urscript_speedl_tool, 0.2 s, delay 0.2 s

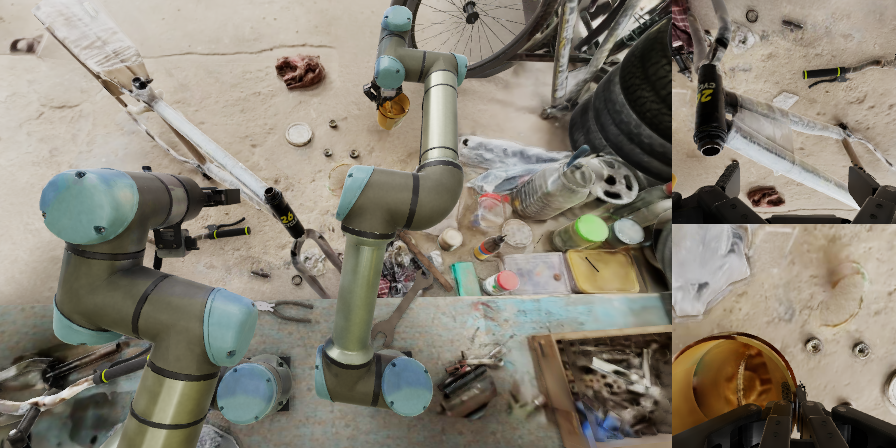R 173 833 787, 1 100 4, -100 1 -3, 5. L -235 553 284, 1 87 49, -100 3 -3, 88. Camera 1135, 3 93 38, 100 -3 0

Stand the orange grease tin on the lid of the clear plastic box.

speedl(in_tool([0.075, -0.330, 0.045, 0.01, 0.03, 0.36]), a=5) # right
rq_move(255) # right
speedl(in_tool([0.000, 0.000, 0.000, 0.00, 0.00, 0.00]), a=5) # left
rq_move(0) # left
